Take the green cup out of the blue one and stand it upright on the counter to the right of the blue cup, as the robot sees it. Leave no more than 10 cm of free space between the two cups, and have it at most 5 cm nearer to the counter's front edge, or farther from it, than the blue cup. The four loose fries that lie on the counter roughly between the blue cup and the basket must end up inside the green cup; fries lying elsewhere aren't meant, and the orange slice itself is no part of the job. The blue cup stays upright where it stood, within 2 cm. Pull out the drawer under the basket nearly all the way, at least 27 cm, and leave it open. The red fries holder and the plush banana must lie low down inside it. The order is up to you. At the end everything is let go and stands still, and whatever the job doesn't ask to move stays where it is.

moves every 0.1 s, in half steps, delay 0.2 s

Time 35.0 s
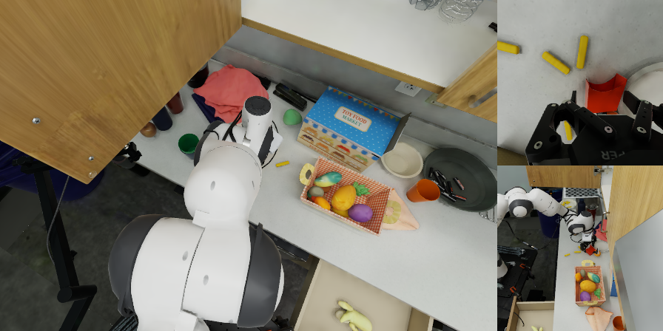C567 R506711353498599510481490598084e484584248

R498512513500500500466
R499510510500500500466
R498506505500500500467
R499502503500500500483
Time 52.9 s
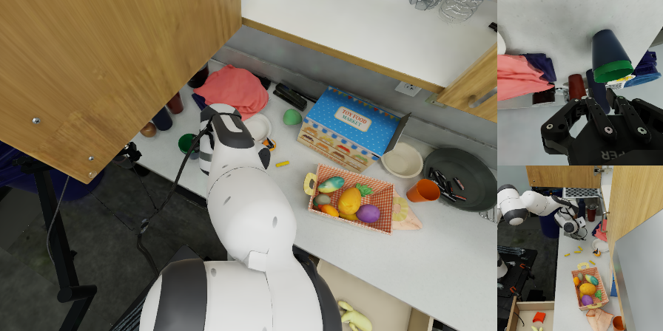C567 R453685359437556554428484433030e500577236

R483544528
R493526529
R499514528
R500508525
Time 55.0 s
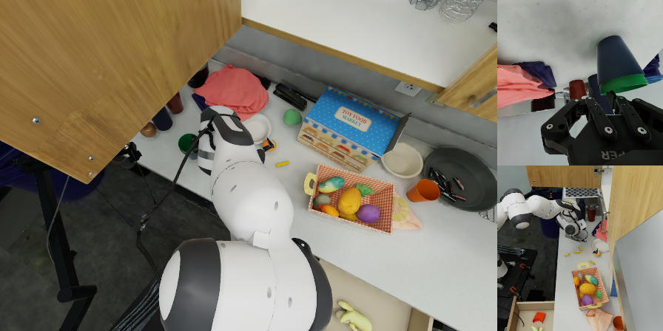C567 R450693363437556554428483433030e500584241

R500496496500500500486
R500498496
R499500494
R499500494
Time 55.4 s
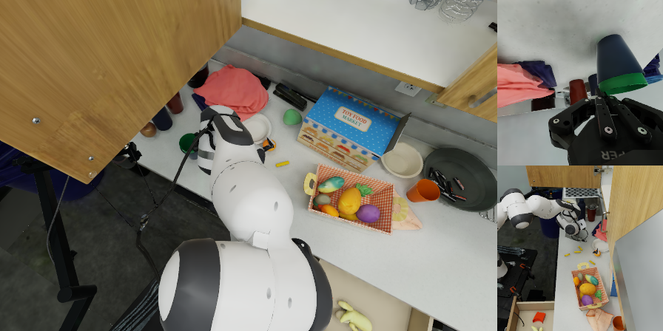C567 R450693363437556554428484433004e500583241

R500500496
hold
hold
hold
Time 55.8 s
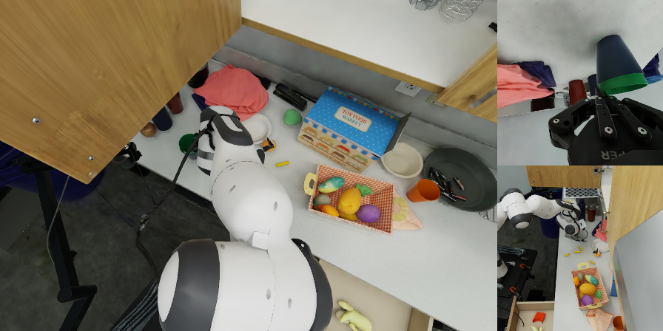C567 R450693362437556554428483433004e500583241

R502490499
R500482500
R500476500
R500470500
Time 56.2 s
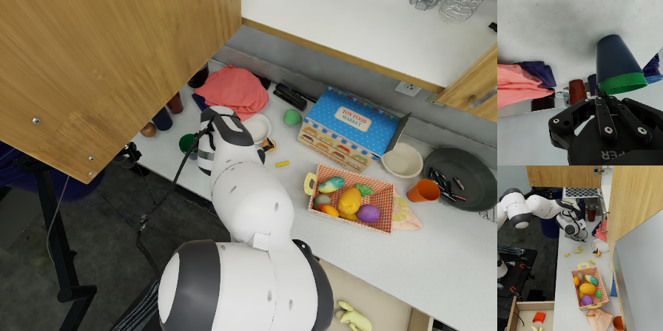C567 R450692362437556554428484433004e500583241

R499460498
R496448497
R499418494
R501390490
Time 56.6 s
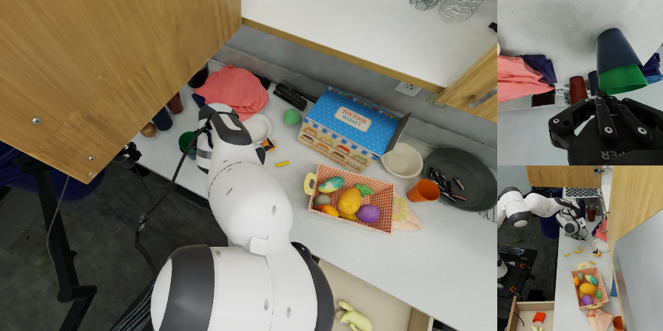C567 R451688362438556555427485433004e499580239

R524404469
R545430445
R560462428493496499497
R567486419494496501497
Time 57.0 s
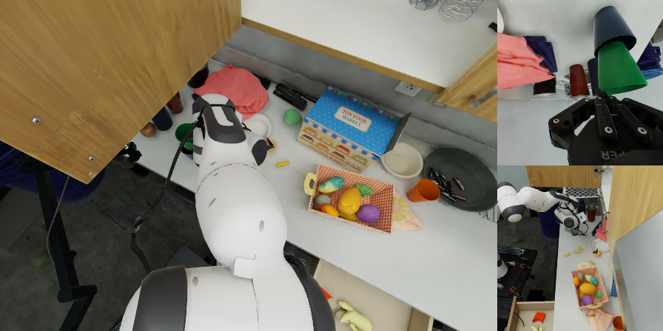C567 R451676363438555556427485434003e496574234

R568496421494496501497
R566498422495496503497
R545496445
R542502447
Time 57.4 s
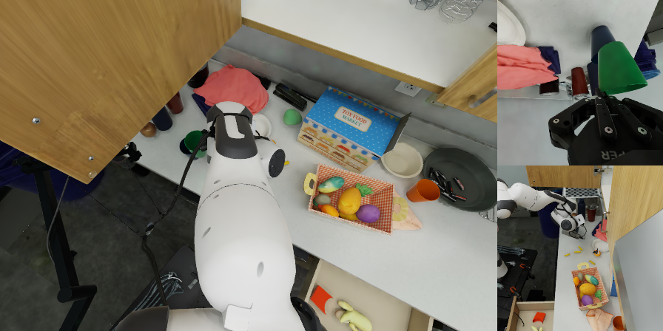C567 R462672353439556555426485434003e495566225

R544510448
R549516443
R538540458
R525560475
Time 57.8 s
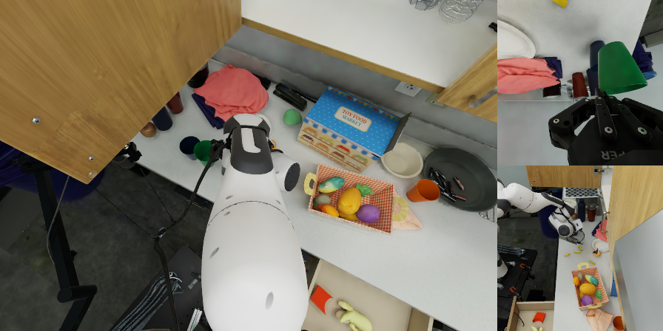C567 R471674343438557554427483434003e496563219

R509570491
R497562504
R497560515
R498556522
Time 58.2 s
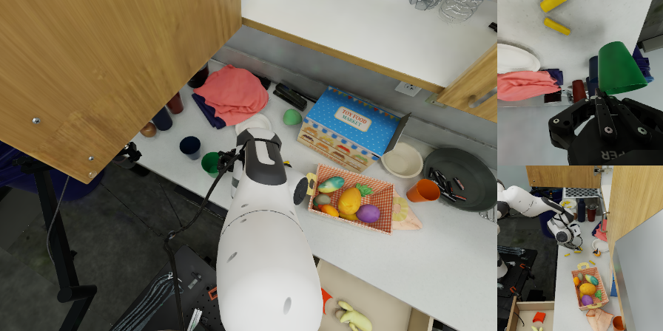C567 R475681336438558553427484433003e498564218

R500550525
R500542530
R501534531
R500528532
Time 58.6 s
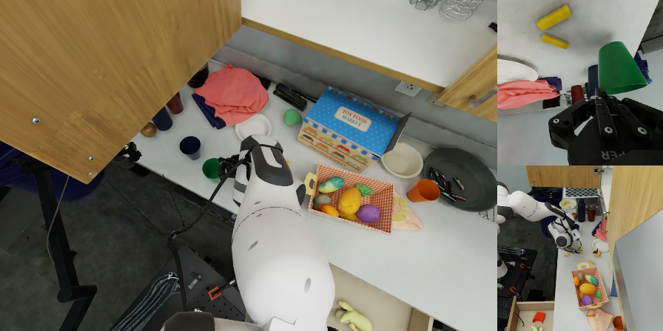C567 R475689335438558553428483433003e502567221

R500526532
R500526530
R500528530
R500530530
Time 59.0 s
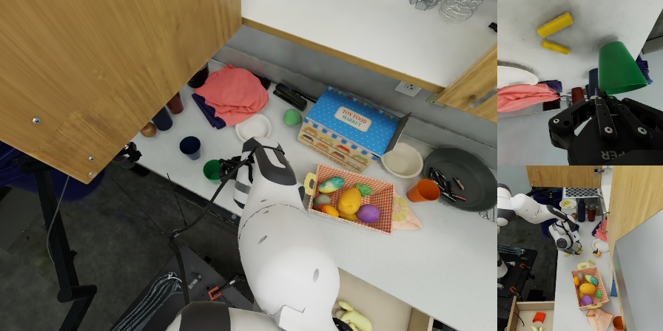C567 R475692335437557553428483433003e505570223

R500526530
R500520530
R500516530
R500512530
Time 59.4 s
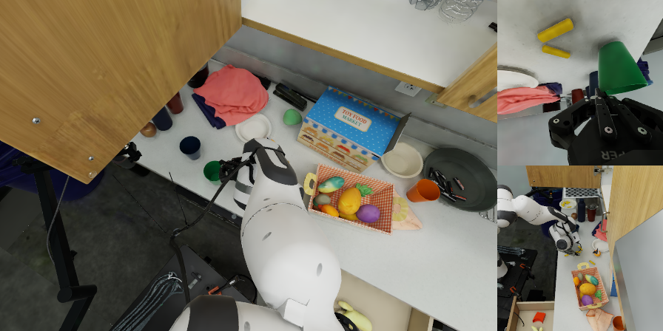C567 R475694335437557553428483433003e506571224

R502510529
R502510529
R500510525
R499510519
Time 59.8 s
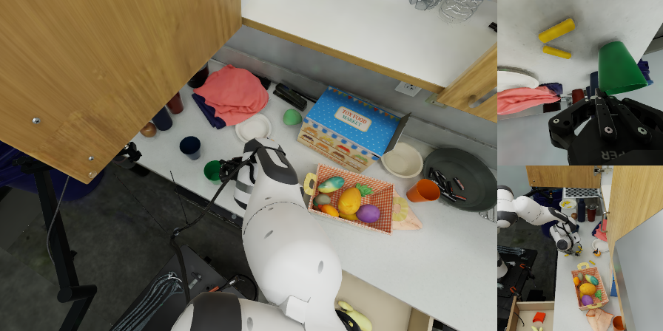C567 R475695335437557553428483433003e506572224

R499506510
hold
R503498496
R502498495
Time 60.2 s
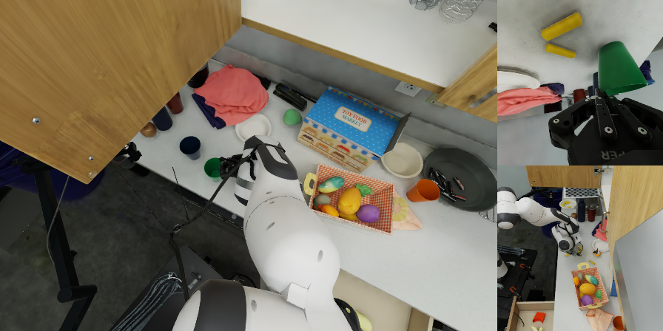C567 R475696339437556553428483433003e507574227

R501498493
R501498493
R501498493
R501498493
R501498493
R501498493
R501498493
R501498493501500497525
R501498493501500497525
R501498493499500498525
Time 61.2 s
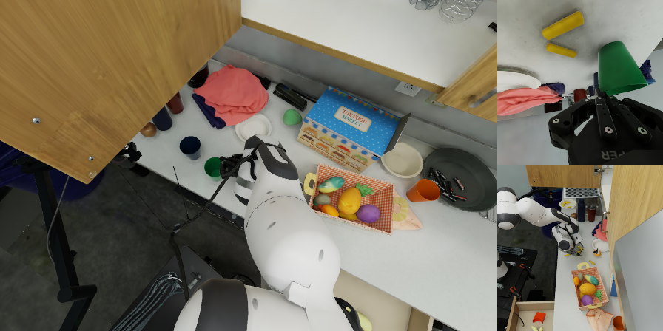C567 R475696339437556554428483433003e507574227

R500496496500500500513
R500494500
R499494503
R497494502
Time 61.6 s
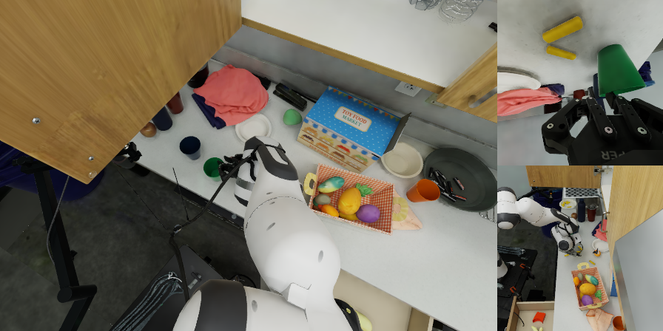C567 R475697338437557553428484433028e507574227

R497496502
R497496502
R497498502
hold
R510468490
R520438478
R531422462491508496500
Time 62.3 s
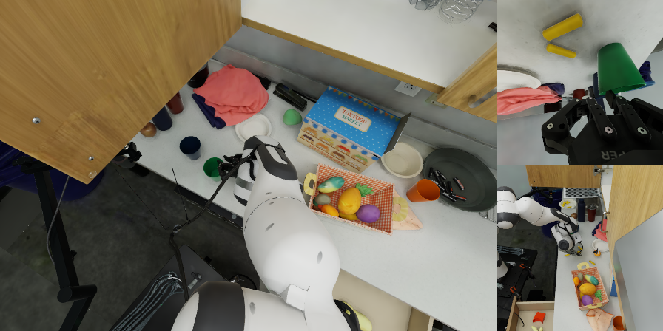C567 R475696338437557553428484433028e506573226

R539416446481514490500
R537432436470520483506
R532448430461522478506
R529474429457524476510
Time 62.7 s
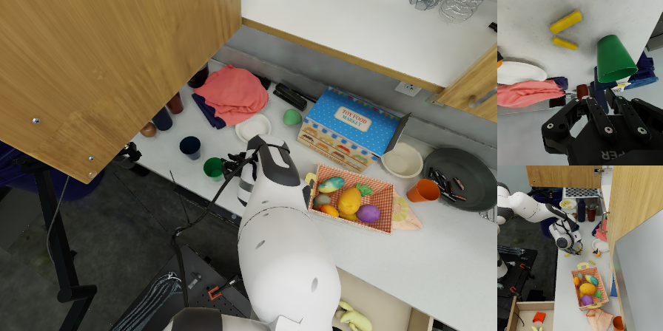C567 R479688337439557555425483436028e503568221

R530496435455526472505
R527516446457528471500
R524530457458528473500
R523544467460528474500
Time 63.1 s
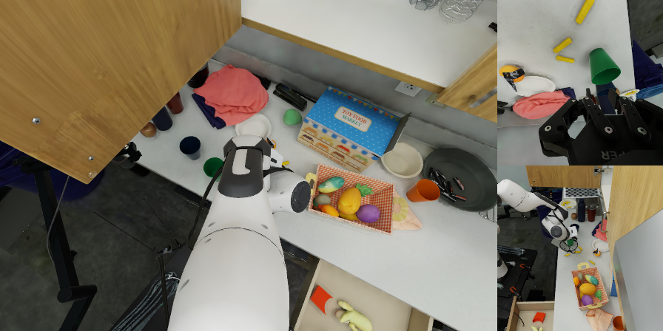C567 R485682326454575548415479452038e488558212

R522554474460530474500
R523562480461530476500
R521568484461530476500
R519574489464530476500
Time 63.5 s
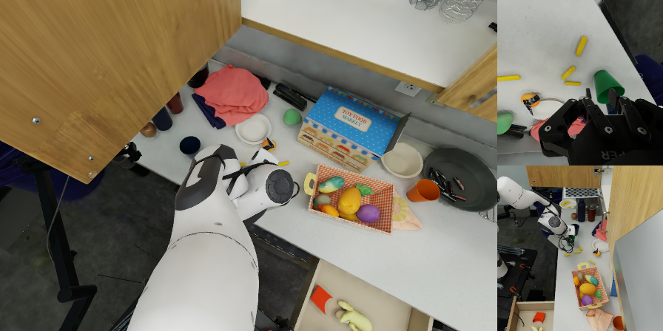C567 R488688319469587537407481467038e483556211

R518582492464530476500
R518586495465528478500
R517586497465526478500
R514564508475518484500
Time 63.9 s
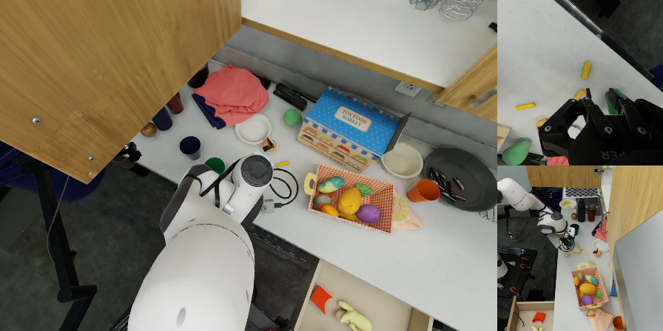C567 R491698313487597519401489489038e482558215

R515556515478516485500
R516550516479514487500
R516540516483510489500
R512540521489504492500
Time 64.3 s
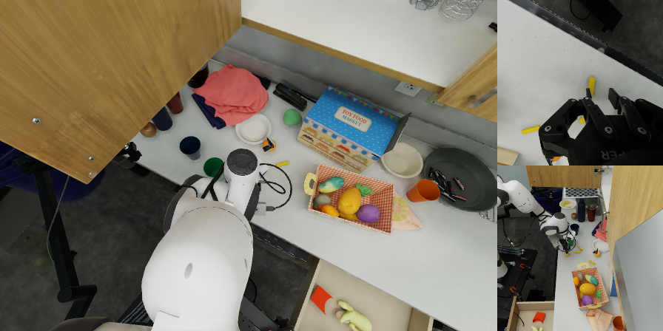C567 R492707309495600506400495502038e482561222

R511540524494500494500
R510542522496498493500
R510540522498498492500
R508534523499496494500
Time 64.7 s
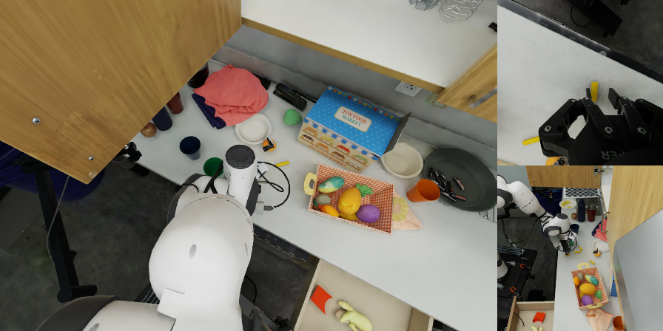C567 R493711309497600500400497506038e482563225

R507530526502496495500
R508526527502496495500
R508524527502496495500
R508524527502496495500
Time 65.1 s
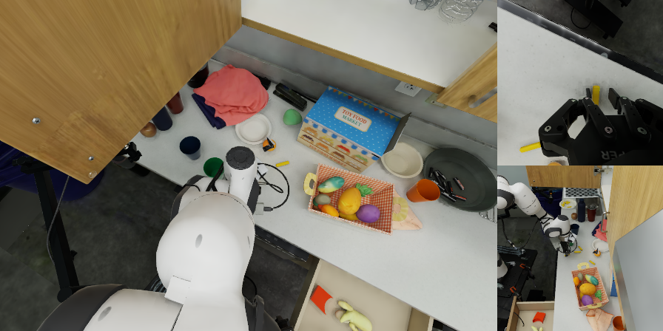C567 R493714308497600499400497507038e482564228

R508526527502496495500
R509526525502496495500
R509526525501496493500
R509524525502496492500
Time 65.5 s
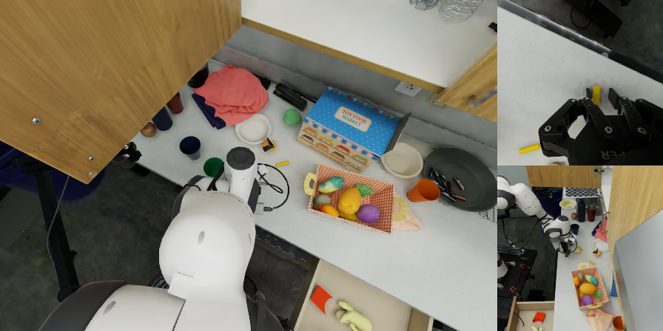C567 R493715308497600499400497507038e483565228

R508520527502496492500
R507518526503496494500
R507518526502496495500
R507516526502496495500
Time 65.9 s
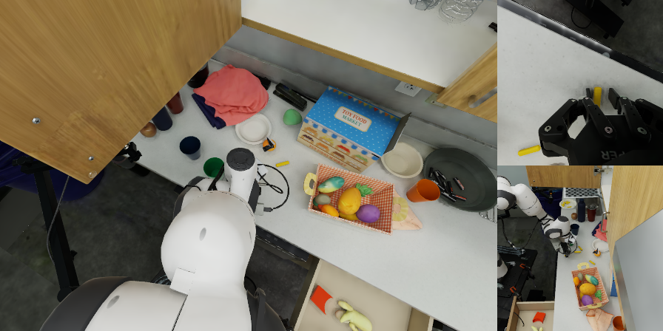C567 R493716308497600499400498507038e483566229

R505516522
R503514517
R500500500500500500500
R500500500
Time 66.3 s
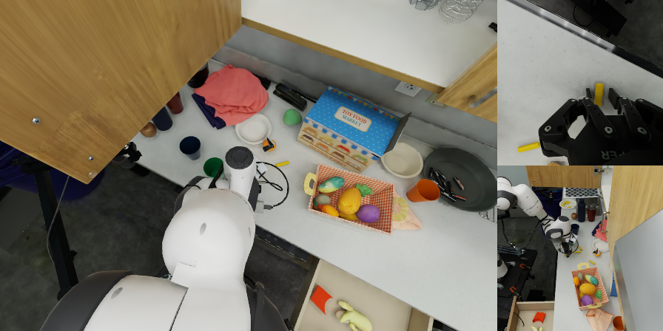C567 R494716310499600500400499505038e483566230

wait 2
R499496498
R499494498
R499494498
R499494498
R499494498
R499494498
R499494498500500500473
R501494497500500500473
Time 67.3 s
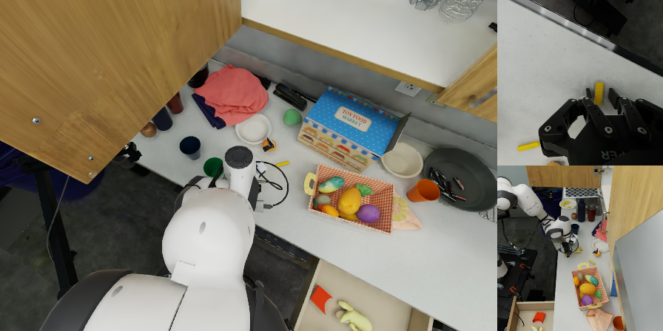C567 R494716311499600500400499505039e483567231

R500494496500500500473
R499490494498500501489
R498492492
R498492492
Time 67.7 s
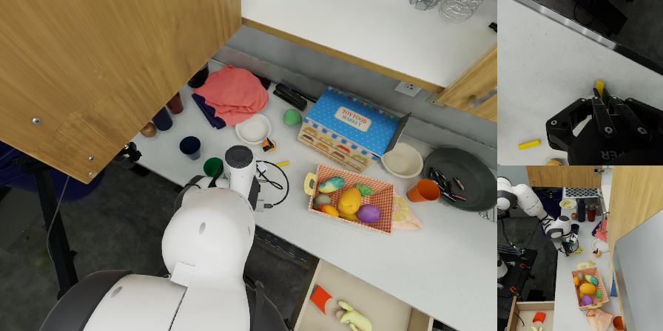C567 R494716311500600500400500505013e482566231

R498492492
R498492492
R498492492
R499492494
R500492496
R498494497
R498498497
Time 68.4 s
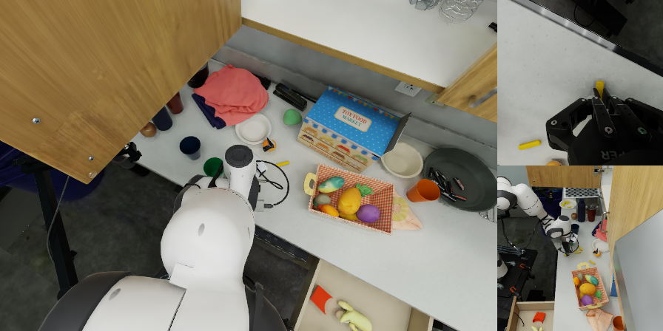C567 R494716311500600500400500505013e482566230

R498500497
R498502497
R498502497
hold
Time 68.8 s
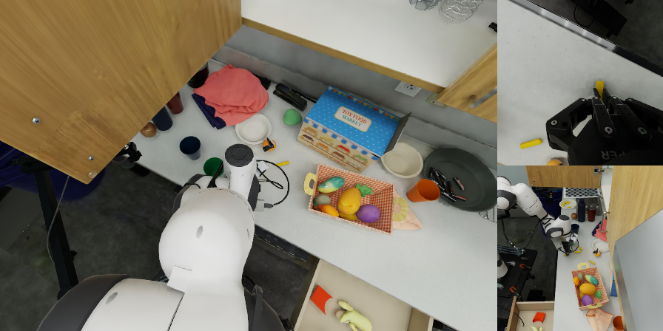C567 R494715311500600499400500506012e482566230

hold
hold
hold
hold
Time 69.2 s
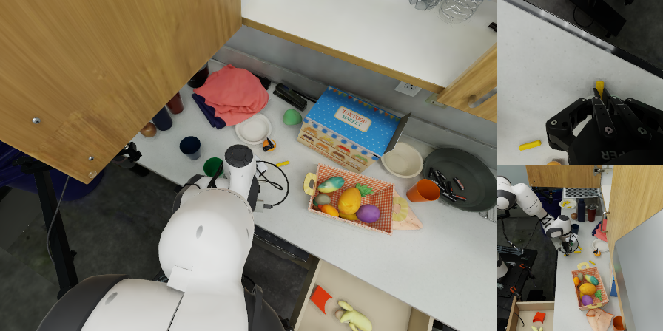C567 R494715310499600499400499506012e482566230

hold
hold
hold
hold
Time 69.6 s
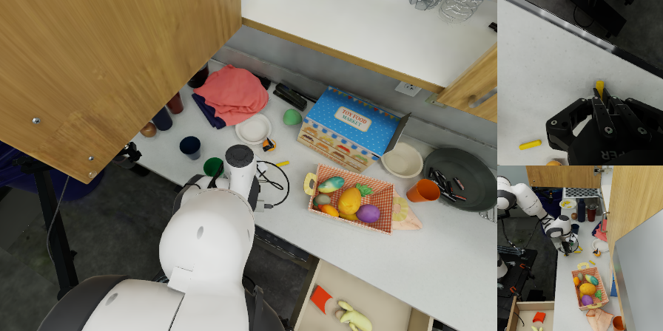C567 R494715310499600499400499505012e482566229

R500472500502500499488
R500444500502500499488
R497404502500500500488
R494376501
R476370514497488499490
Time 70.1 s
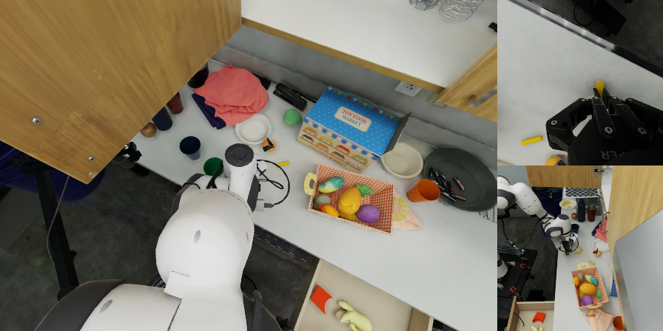C567 R494712311499600500400499505012e481564227

R456376529499476498490
R441404542499468498490
R433430553497466499490
R439454555496468500490
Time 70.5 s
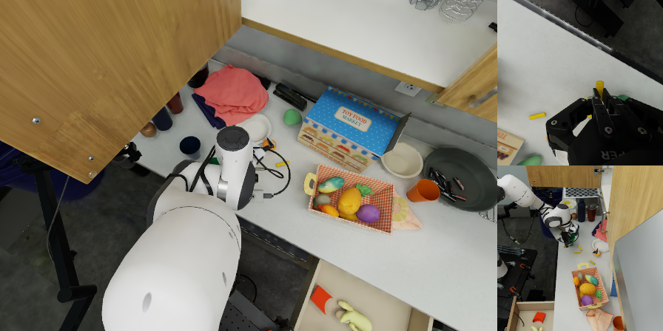C567 R490693313500600501400500498012e477558217

R441484558496472500490
R448506559496476500490
R451522557496480500490
R461530554496484500490
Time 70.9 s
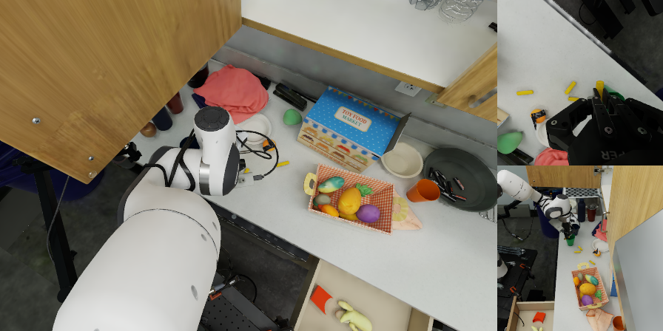C567 R480684319500600502402500482012e475557215

R476528543495488498490
R486528540496492497490
R490528535495492496490
R492528534495494496490
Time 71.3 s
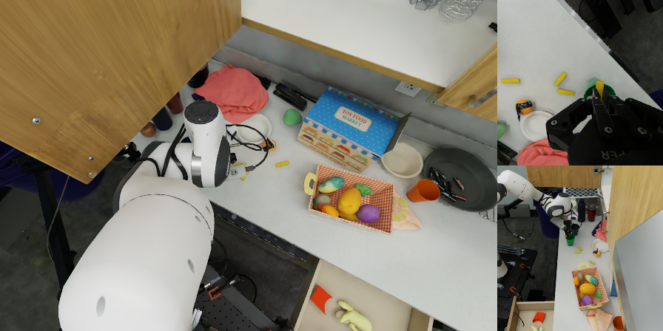C567 R474686323498600501403498475012e475559219

R492526532497494495490
R492526532497494495490
R492526532497494495490
R493526533497494495490
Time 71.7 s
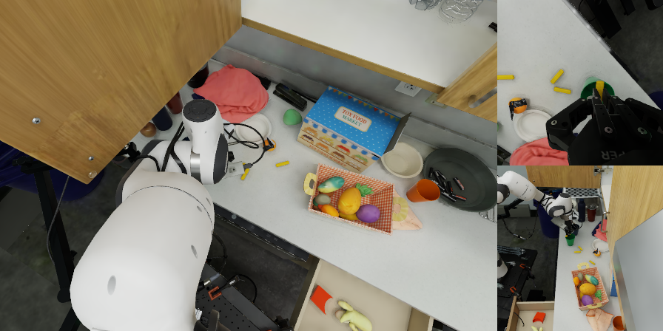C567 R472688325498600501404498473012e475560222

R495524532499494494490
R499522528499496494490
R503518526
R505516525
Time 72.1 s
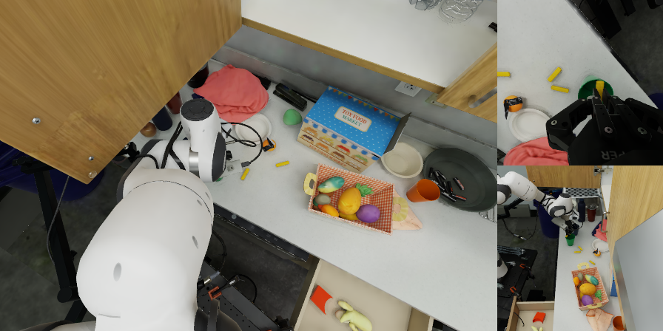C567 R470690326498600500404498471012e475561224

R505514525
R505514525
R503514521
R504512516
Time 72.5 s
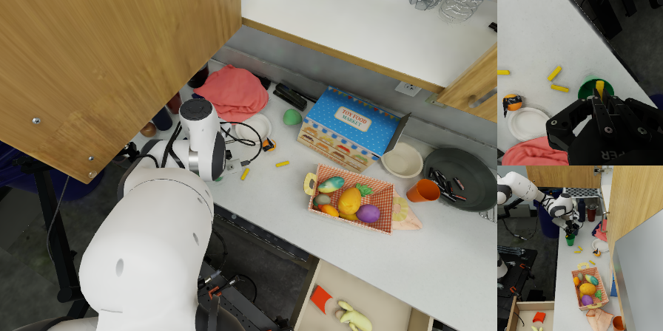C567 R470690327499600500405499469012e475562225

R505508509
R504502503
R503496496
R502492495
